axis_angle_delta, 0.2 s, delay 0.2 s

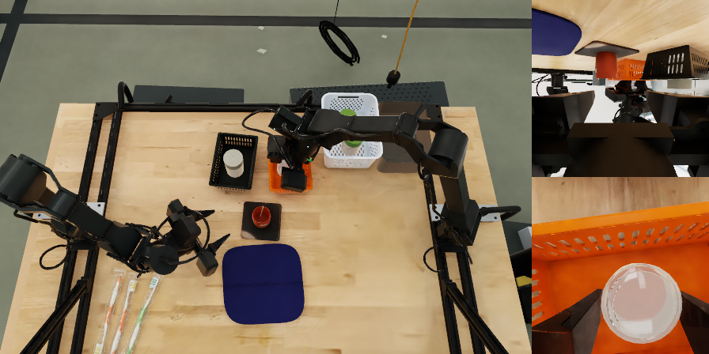R 181 -51 30, 3 29 -96, 99 -10 0, 49. L 0 120 81, 53 -78 -34, 83 56 0, 67. Camera -273 -2 1023, 39 1 -92, 1 -100 -1

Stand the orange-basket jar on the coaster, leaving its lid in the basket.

right position: 0.0 -0.1 0.3; gripper: 5.7
left position: 0.0 0.0 0.0; gripper: 6.8
